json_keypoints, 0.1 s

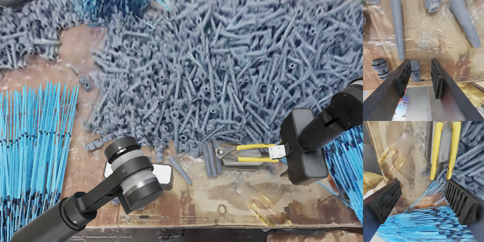R 527 -240 124, 0 0 -100, 100 1 0, 60. L 481 102 59, 0 -1 -100, -10 -99 1, 29. Camera 348 5 746, 42 1 -91, 0 -100 -1
{"right": {"points": [527.1, -240.0, 243.6, 486.5, -240.3, 123.7, 566.9, -239.1, 123.5]}, "left": {"points": [481.2, 103.7, 179.3, 478.8, 77.6, 59.7, 483.8, 126.5, 59.0]}}

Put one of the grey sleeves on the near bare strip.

{"right": {"points": [527.0, -240.0, 243.6, 486.6, -240.4, 123.7, 566.7, -239.1, 123.4]}, "left": {"points": [507.5, 130.8, 179.6, 504.4, 106.0, 59.6, 510.7, 155.2, 59.5]}}
